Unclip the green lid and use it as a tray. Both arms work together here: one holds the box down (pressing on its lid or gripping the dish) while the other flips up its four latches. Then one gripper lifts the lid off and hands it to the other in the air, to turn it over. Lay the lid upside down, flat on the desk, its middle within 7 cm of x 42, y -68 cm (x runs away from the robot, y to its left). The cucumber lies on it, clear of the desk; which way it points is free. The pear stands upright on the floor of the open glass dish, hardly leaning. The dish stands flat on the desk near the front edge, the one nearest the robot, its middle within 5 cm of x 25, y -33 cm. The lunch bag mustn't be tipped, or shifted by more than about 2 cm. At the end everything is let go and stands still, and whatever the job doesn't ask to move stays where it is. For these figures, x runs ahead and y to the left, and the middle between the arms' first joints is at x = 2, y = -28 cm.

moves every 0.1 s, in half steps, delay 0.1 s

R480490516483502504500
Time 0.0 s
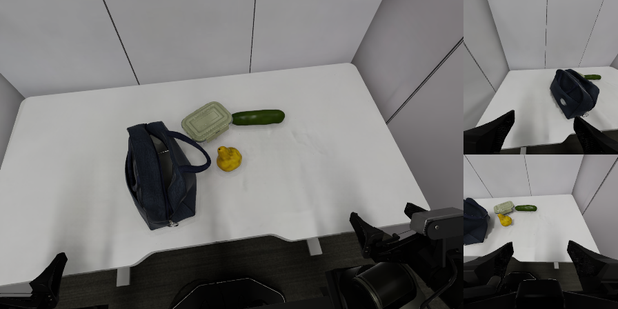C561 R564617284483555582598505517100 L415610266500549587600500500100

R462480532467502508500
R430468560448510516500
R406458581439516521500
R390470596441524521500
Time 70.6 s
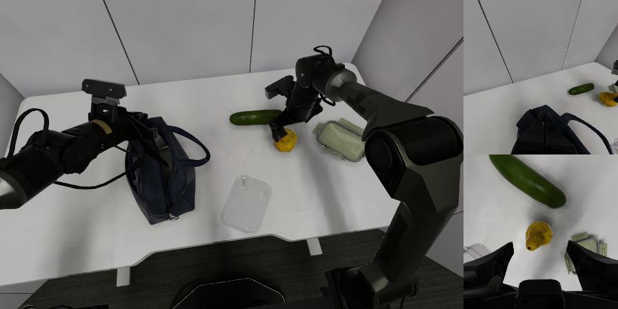C561 R537655352498600505581499558098 L447619342526559577595497470000

R498570504492500497500
R497560508
R497556508
R499536506
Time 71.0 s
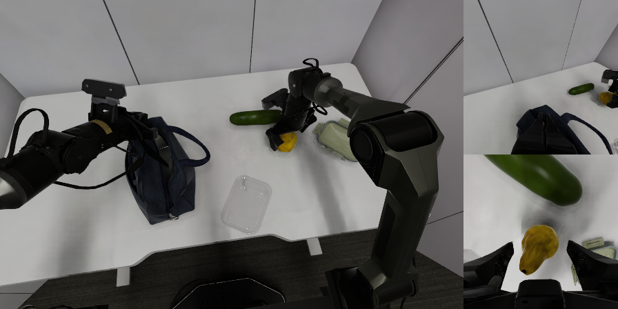C561 R537666352499600499581501558098 L447619342526559577595497470000

R500520502
R500508500500500500495
R500506500500500500495
R502506498500500500491
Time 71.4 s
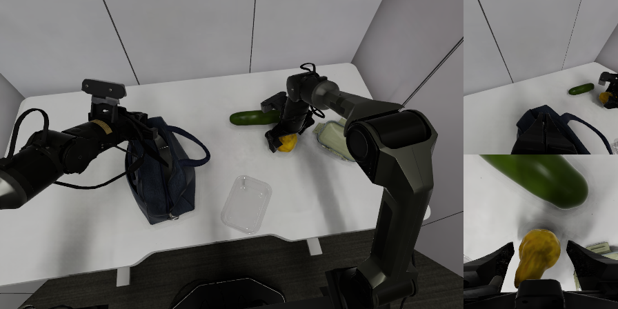C561 R537669353499600500581501558096 L447619342526559577595497470000

R502504500500500500491
R502502500502500500491
R502502500502500500491
R502502500500500500491
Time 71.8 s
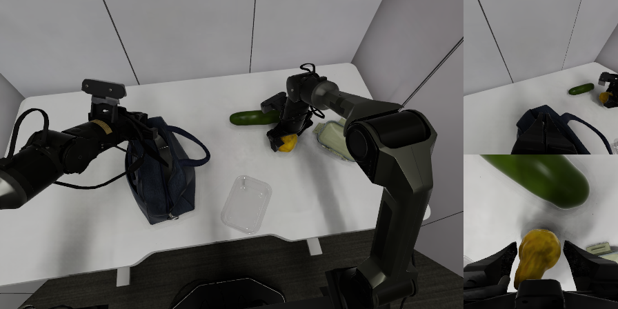C561 R537669352499600499581501558083 L447619342526559577595497470000

R502502500500500500491
R502502500500500500491
R500502500502500500491
R500502502502502500491
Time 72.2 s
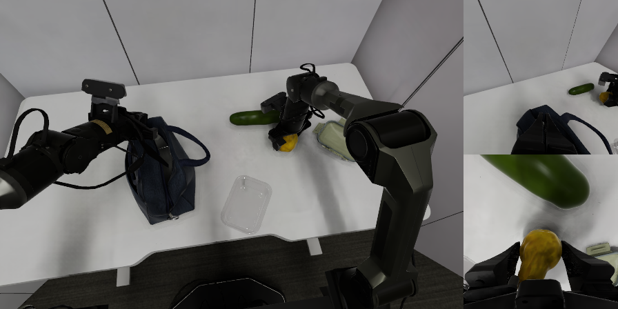C561 R537669352499600500581501559071 L447619342526559577595497470000

R502502500502502500491
R500502500500502500491
R502504500500502500491
R502502500500502500495
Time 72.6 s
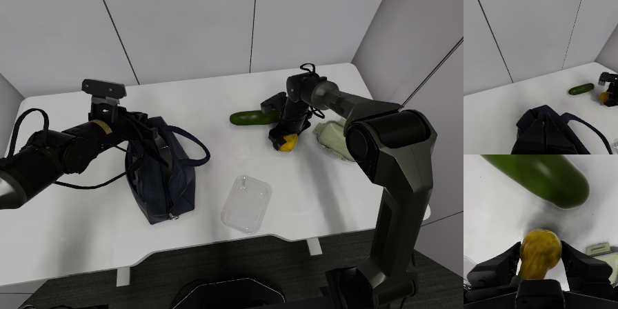C561 R537669353499600500581501559068 L447619342526559577595497470000

R500502500502502500495
R502486500502502500495
R502468500502502500505
R502444500506502501500
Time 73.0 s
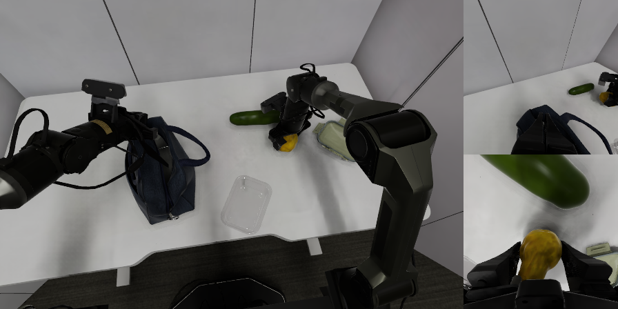C561 R537669352499600500581501559067 L447619342526559577595497470000

R500420504512502503500
R499406506517502506500
R499404506521502507500
R500432504516500504500
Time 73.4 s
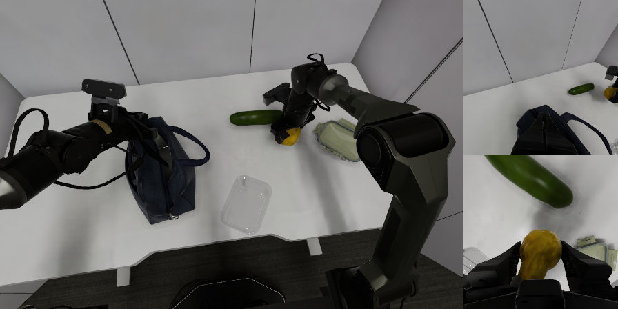C561 R537658353498600505581499558067 L447619342526559577595497470000

R500464500508500503500
R501488494
R501494494
R500494496
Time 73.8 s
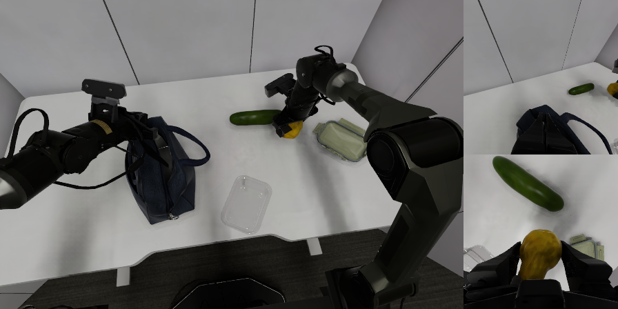C561 R537652354496599510581497559067 L447619342526559577595497470000

R500494496
R502494496
R502494496
R500494496
R500494496
R502494496
R502494496
R500494496
R500494496
R500492496
R502494496
R502494496
R500494496
R500494498
R502492498
R500492496
R500494496
R502494498
R500492498
R500492498
R500492498 L496518485490500503500
R500492498 L491534471479500506500
R500492498 L489544460471500509500
R502494498 L487546458469500510500
R502496498 L487538460473500509500
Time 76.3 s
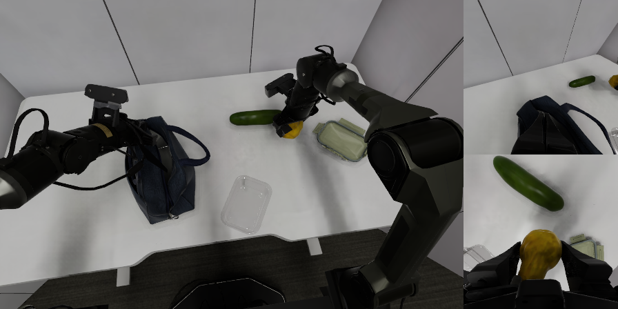C561 R537652354496599510581497559067 L446624338524568570595497470000

L488530464479500508500
L492522469485500506500
L494518469489500505500
L494516467492500503500
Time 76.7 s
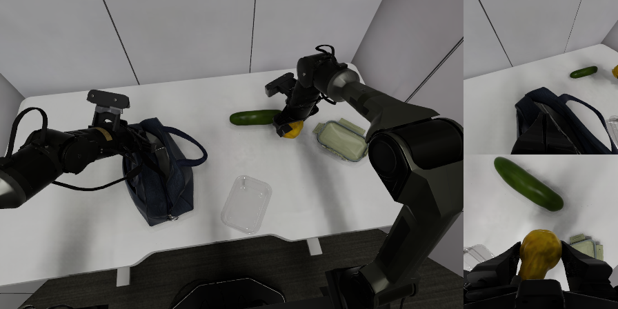C561 R537652354496599511581497559067 L445628335522574564596497471000

L494516465492500503500
L496514469492500503500
L497512475494500503500
L502496496504502500500
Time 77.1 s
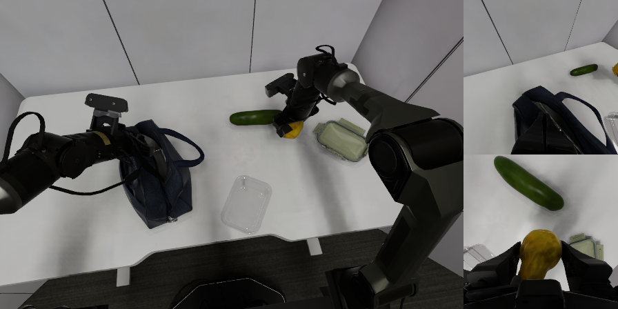C561 R537652353496599510581497559067 L444628333521575562596497471000

L507478513517502496500
L511464525525502493500
L514450536533502490500
L515442540537500490500
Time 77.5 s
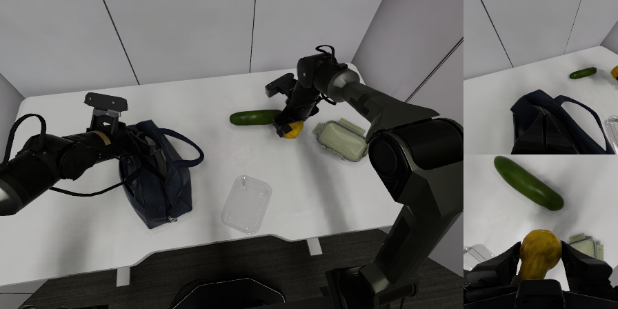C561 R537652353496599510581497559067 L445626335523571567596497471000

L515440542538500488500
L511454527527500491500
L509472513517502496500
L504488502506502499500
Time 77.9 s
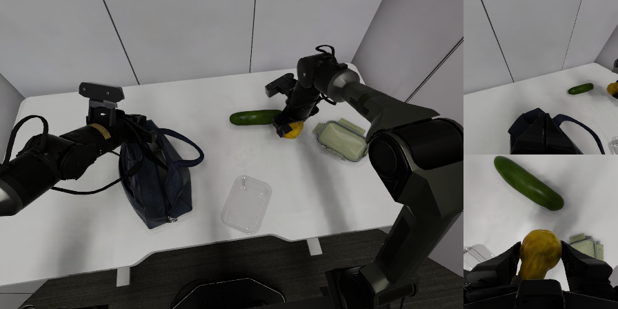C561 R537652353496599510581497559067 L447619340526558578596497471000

L502492498
L502492498
L502492498
L502494498
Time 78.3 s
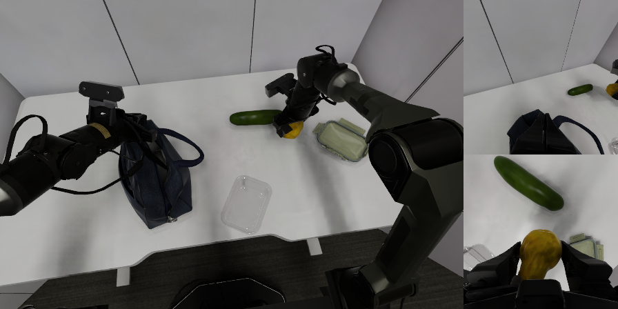C561 R537652353496599510581497559067 L447618341526557578595497470000

L502494498
L500492498
L500492498
L502494498
L500494498
L500492498
L502492498
L500492500
L500492498
L500492498
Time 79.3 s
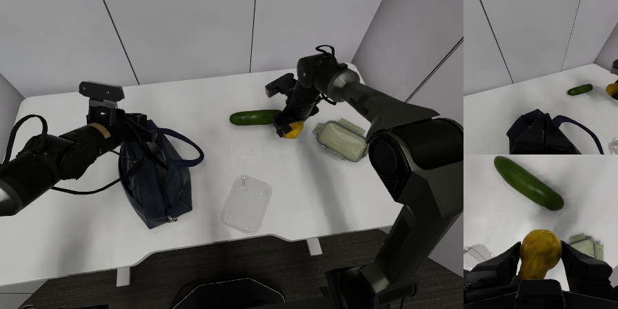C561 R537652353496599510581497559067 L447618341526557578595497470000

L502494498
L500494498
L500492500
L500492500
L500492498
L502492498
L502494498
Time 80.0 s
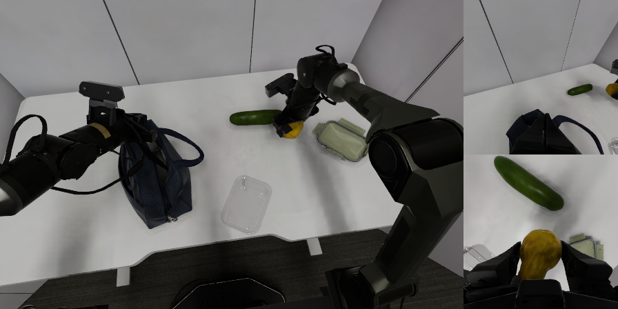C561 R537652353496599510581497559067 L447618341526557578595497470000

L500492500
R486498478498496498500 L487488509495490489500
R473496456496490498500 L474484515488478482500
R451492424494480497500 L455484527474464467500
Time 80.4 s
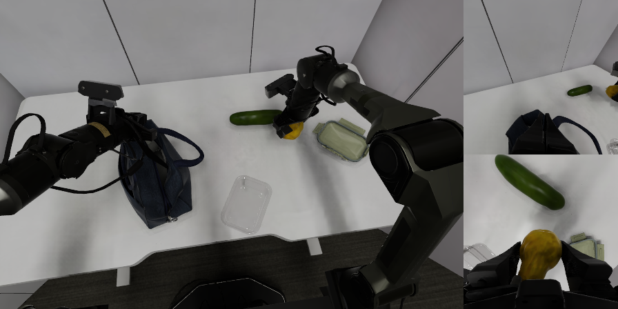C561 R536651352496599510580497560067 L447617341526557578596494472000

R437492402494472497500 L442490533461454455500
R431492389494466497500 L435502535452450446500
R429494387494464497500 L438510531449452441500
R429498385497462496500 L442522527447456437500
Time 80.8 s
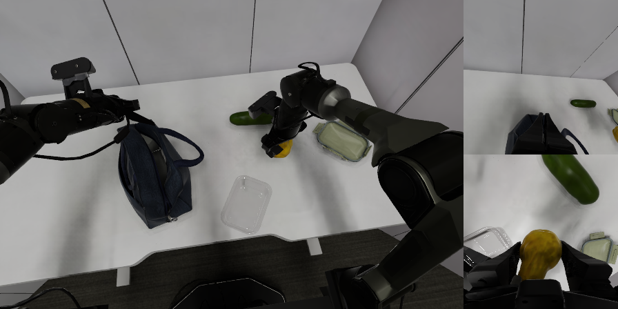C561 R526650335497600505569499572067 L436616348521567571595469501000

R429500385497460496500 L447528524448460433500
R429504385497458496500 L455534519450466430500
R431506389497456496500 L462536516450470428500
R437522402498460498500 L475550509457482438500
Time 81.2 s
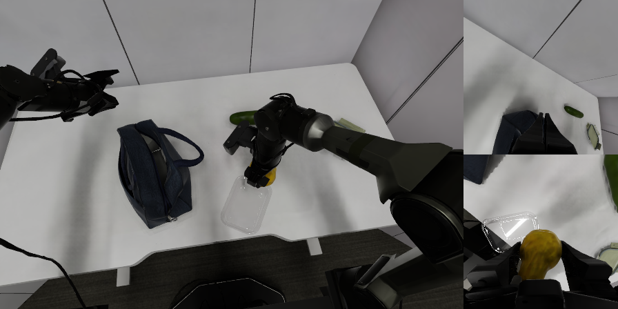C561 R514650315498600501549500587067 L425621353532576557574443535000

R446538415498464498500 L485564504462494451500
R466560450500478498500 L496578498475508473500
R482574480502490500500 L503584494485518490500
R494578497 L507584495494524499500
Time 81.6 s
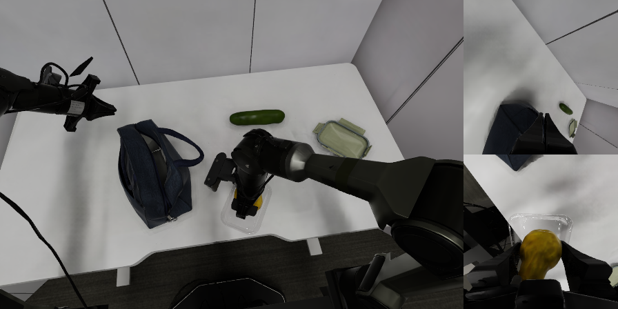C561 R506655301499600499532501595067 L420633355548576544556435551000

R498570502 L507586493496524503500
R498556504 L505574493496522503500
R498546504 L505564493496518503500
R498532504 L505538495498512502500
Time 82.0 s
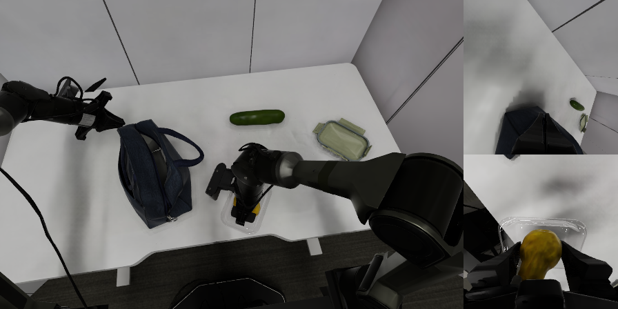C561 R506665300499600500531501595067 L421647354552578535563437546000

R500520504 L502516496500506502500
R500514504500500498519 L502502500
R502512502500500498519
R502510502500500498511
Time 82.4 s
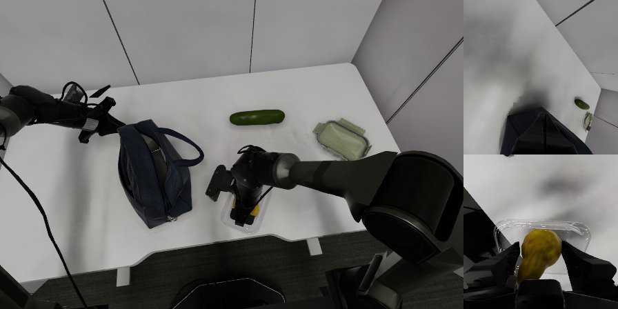C561 R505667301498600500531501595079 L421650354552579533565438544000

R502510502
R502510502
R502510502
R502510502
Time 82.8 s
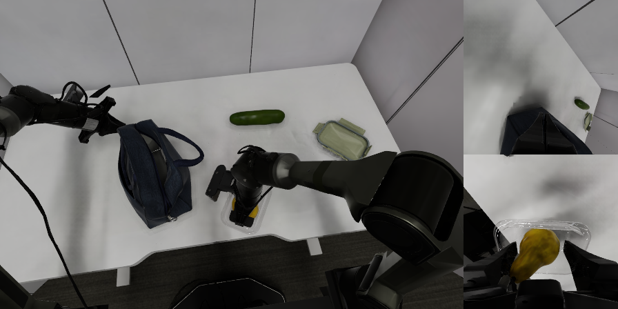C561 R505667301498600500531501595085 L421650354552579533565438544000

R502510502
R502508502
R502506502
R502504502
hold
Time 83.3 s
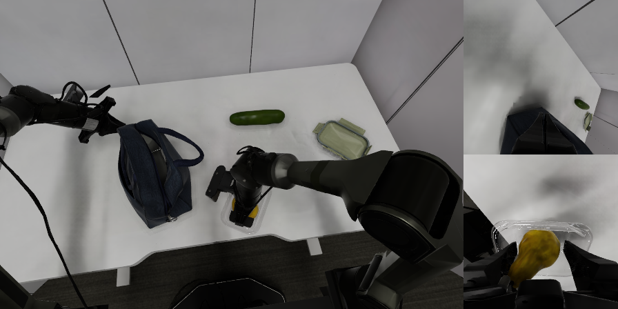C561 R505668301499600500531501595085 L421650354552579533565438544000

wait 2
L508498485
L515498472
L525498463
L526496465
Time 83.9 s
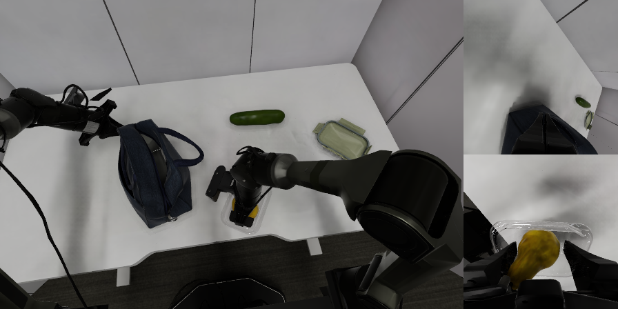C561 R505668301499600500531500595085 L422651351552579532566439544000

L525494475
L524494485
L523494491
L525494491
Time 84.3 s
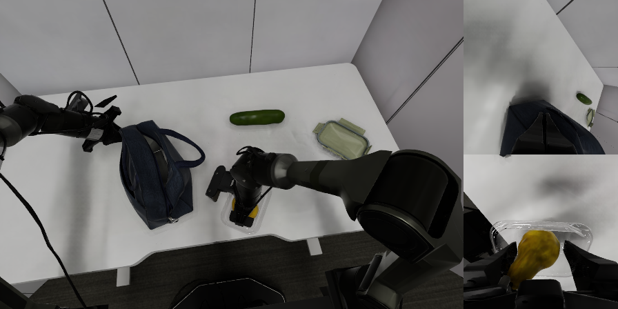C561 R505668301499600500531500595085 L426650347552579532566439544000

L525494491
L525494491
L517496492
L511496495
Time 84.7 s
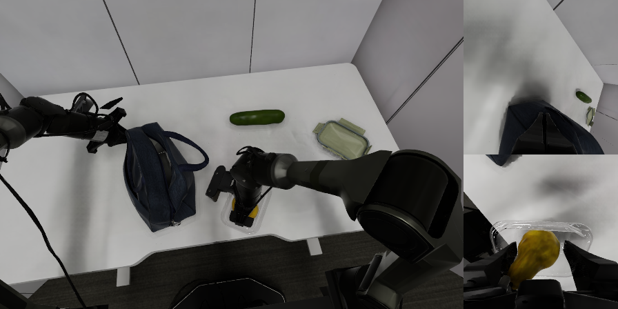C561 R505668301499600500531500595085 L429650346552579532567439543000

L493492505
L482488514
L458476517502494496500
L438472511502490498500
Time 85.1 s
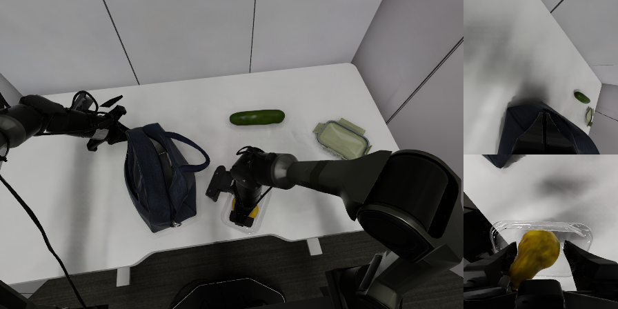C561 R505668301499600500531500595085 L428648348552578534567438542000

L430464482504486498500
L432452460508482499500
L436440444512480499500
L439438440514478500500
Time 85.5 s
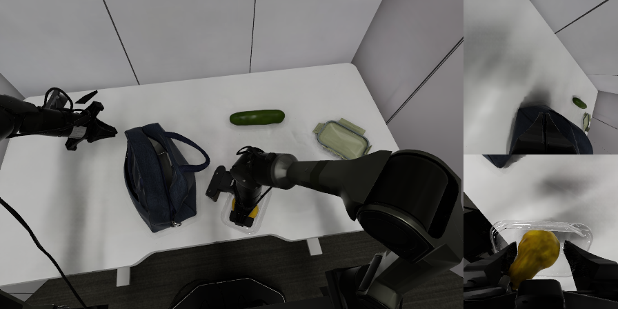C561 R505668301499600500531500595085 L417643345548577541563437545000

L450446450512480499500
L458456461512482499500
L477474477506488499500
L489486489504494497500
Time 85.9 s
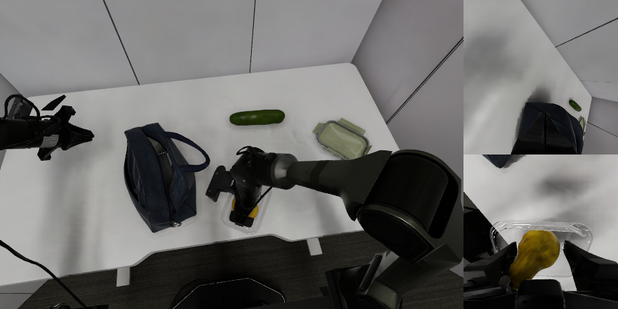C561 R505668301499600500531500595085 L408634337543575551559434547000

L497494494
L500496496
L500496496
L502496496
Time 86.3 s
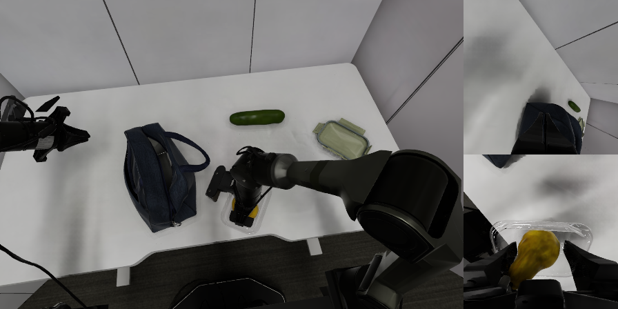C561 R505668301499600500531500595085 L407633337542574552559434546000

L502496496
L500496498
L500496498
L502496498
L500496498
L500496498
L500496498
L500496498
L500496498
L502498498
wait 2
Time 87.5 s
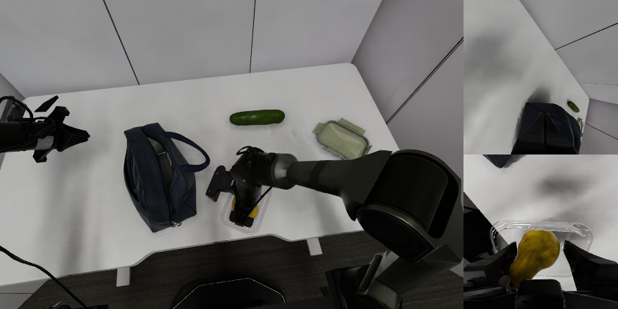C561 R505668301499600500531500595085 L407633337543573553558433547000

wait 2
R500486498
R500470500
R500436500
R498404502
R495378511501496506506
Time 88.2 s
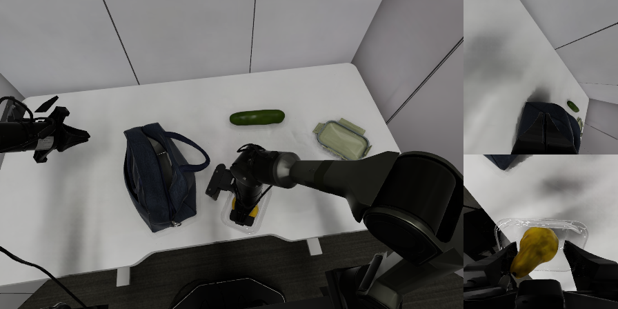C561 R506664301499600500531500595085 L407633336543573553557433547000

R495368522503490512506
R500394568505482523500
R505422611507476529500
R513456641509478529500
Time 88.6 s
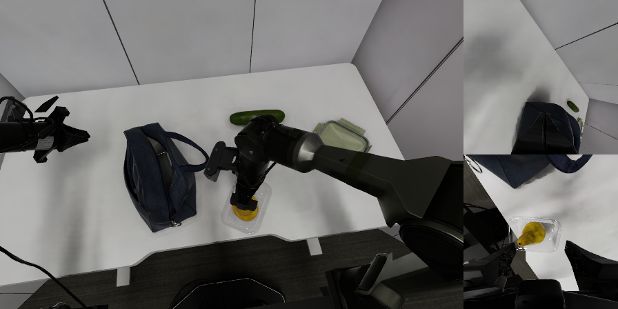C561 R505646308493600502526500596090 L407633336543573553557433547000

R516478651509480527500
R522498652512482522500
R524506654514484520500
R526514656518482518496
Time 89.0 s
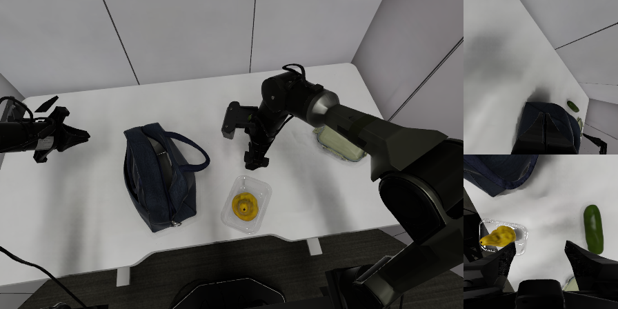C561 R509644332479598505517499598090 L407633336543573553557433547000

R530520655520480518500
R534532651522474517500
R539540648524468517500
R536542619523468513500
